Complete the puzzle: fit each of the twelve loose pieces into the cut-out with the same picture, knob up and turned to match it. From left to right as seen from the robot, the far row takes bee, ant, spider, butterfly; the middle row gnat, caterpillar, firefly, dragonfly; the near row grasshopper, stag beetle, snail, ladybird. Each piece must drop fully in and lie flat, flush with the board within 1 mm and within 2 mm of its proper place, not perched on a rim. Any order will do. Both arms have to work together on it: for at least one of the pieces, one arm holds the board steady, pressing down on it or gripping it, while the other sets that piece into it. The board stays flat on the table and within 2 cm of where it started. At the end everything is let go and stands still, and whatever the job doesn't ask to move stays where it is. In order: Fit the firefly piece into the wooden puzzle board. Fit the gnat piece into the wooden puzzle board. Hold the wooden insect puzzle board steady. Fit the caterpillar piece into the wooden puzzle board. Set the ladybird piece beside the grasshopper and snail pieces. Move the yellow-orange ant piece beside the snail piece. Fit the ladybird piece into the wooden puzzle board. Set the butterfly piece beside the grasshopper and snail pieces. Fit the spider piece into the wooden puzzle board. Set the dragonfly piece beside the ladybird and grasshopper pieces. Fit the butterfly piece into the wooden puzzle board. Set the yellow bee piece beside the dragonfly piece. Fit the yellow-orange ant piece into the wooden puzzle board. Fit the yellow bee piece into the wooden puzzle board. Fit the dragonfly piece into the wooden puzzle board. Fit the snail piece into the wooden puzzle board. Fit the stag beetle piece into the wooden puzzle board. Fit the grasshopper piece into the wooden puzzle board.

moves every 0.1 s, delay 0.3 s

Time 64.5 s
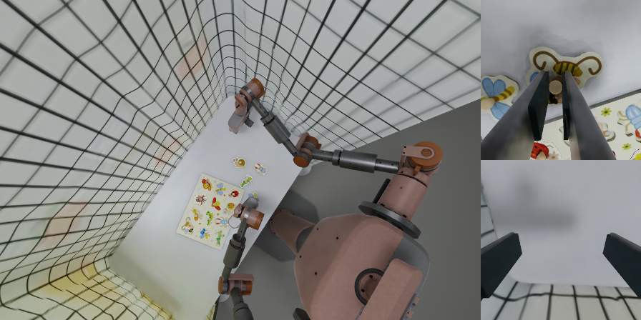C582 R501784333501600500448501415078e561741288 L509795229513598489434500425011e488757164

L468501493500455500490e492509477
L467501493501454499490e488506476
L465500492501454500490
L465499492500453501490
L467500492500453500490e501508483
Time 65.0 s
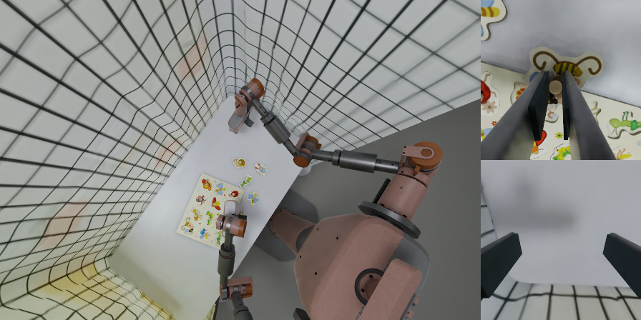C582 R501784333501600500448501415078e561741288 L495793226518598500500500400011e488761157

L467500492500454500490e497505483
L466501491500455500490
L467501492500454500490
L467500492500453500490e504504493
L467500492500453500490e499502493
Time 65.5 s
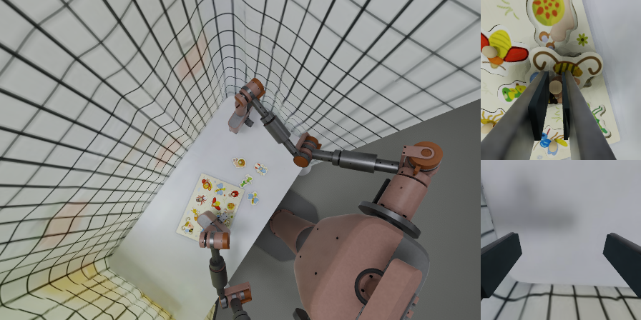C582 R501784333501600500448501415078e561741288 L477793222511599513578500438011e488765148

L466501491500454501490
L466501491500454501490
L467500492500454500490e501498504
L467500492500454500490e494496504
L468501491500457500490
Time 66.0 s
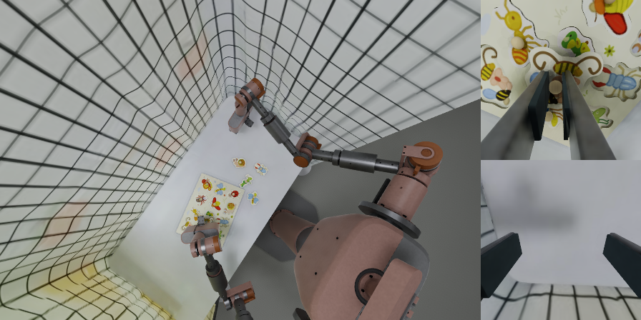C582 R501784333501600500448501415078e561741288 L459792218495598517597501523011e492767147

L469501491500458500490
L478502494500469500490e490494504
L486503497499480500490e483495495
L492508497499491500490
L497510498
